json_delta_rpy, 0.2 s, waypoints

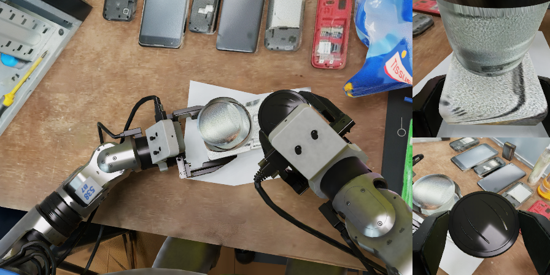R 222 -114 158, 62 61 -49, 70 -71 0, 60. L 213 -1 21, 25 -90 -35, -96 -27 0, 67. Camera 162 -197 709, 6 31 -95, 2 -95 -31

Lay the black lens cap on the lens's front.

{"right": {"position": {"x": -0.1, "y": -0.1, "z": -0.1}, "rotation": {"roll": -0.1, "pitch": 0.0, "yaw": 0.0}, "grip": 0.53}, "left": {"position": {"x": -2.8, "y": -4.1, "z": -4.0}, "rotation": {"roll": 0.6, "pitch": 0.9, "yaw": -0.5}, "grip": 0.61}}
